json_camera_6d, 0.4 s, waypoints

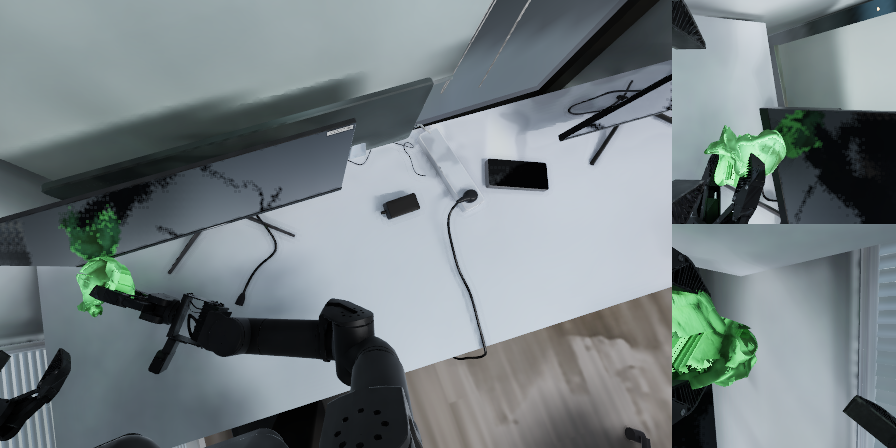R -517 144 728, -95 -32 -2, 8 -18 -98, 65. L -569 230 636, -3 -69 73, 100 -3 0, 108. Camera 871, 1 -21 -98
{"right": {"position": [-0.517, 0.144, 0.728], "rotation": [-0.313, 0.929, -0.200, 0.084, -0.183, -0.980], "gripper": 0.065}, "left": {"position": [-0.569, 0.230, 0.636], "rotation": [-0.020, -0.726, -0.687, 0.999, -0.032, 0.005], "gripper": 0.108}}

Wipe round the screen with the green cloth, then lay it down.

{"right": {"position": [-0.492, 0.133, 0.732], "rotation": [-0.316, 0.926, -0.205, 0.085, -0.188, -0.979], "gripper": 0.025}, "left": {"position": [-0.569, 0.230, 0.636], "rotation": [-0.020, -0.726, -0.687, 0.999, -0.032, 0.005], "gripper": 0.108}}
